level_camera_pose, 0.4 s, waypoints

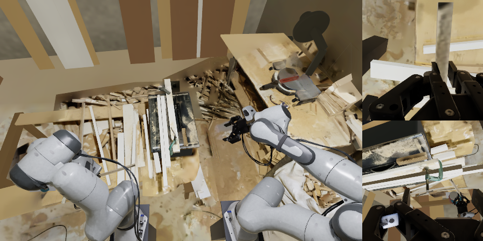R 240 953 534, -62 77 13, -20 0 -98, 88. L -530 1276 398, 0 100 0, -31 0 95, 17. Camera 1461, 0 84 54, 100 0 0
R560738383438577513480500402088 L367819349500600500469500595017

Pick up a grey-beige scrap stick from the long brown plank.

L369818350500600500472500596000
